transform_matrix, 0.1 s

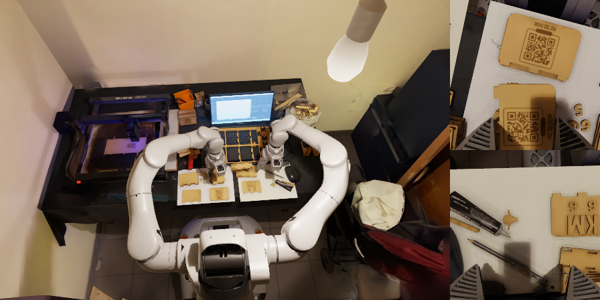R 500 -272 81, -1 0 -100, 3 100 0, 102. L 500 7 54, -1 -1 -100, -26 97 -1, 67. Camera -165 7 1399, 52 -3 -86, -7 -100 0
right matrix: -0.999 0.032 -0.007 0.500 0.032 0.999 0.000 -0.272 0.007 0.000 -1.000 0.081; gripper: 0.102
left matrix: -0.966 -0.260 -0.008 0.500 -0.260 0.966 -0.008 0.007 0.010 -0.005 -1.000 0.054; gripper: 0.067

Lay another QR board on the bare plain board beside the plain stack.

right matrix: -0.999 0.033 -0.008 0.500 0.033 0.999 -0.001 -0.272 0.008 -0.001 -1.000 0.081; gripper: 0.104
left matrix: -0.847 -0.531 -0.008 0.479 -0.531 0.847 -0.002 0.042 0.008 0.002 -1.000 0.059; gripper: 0.063
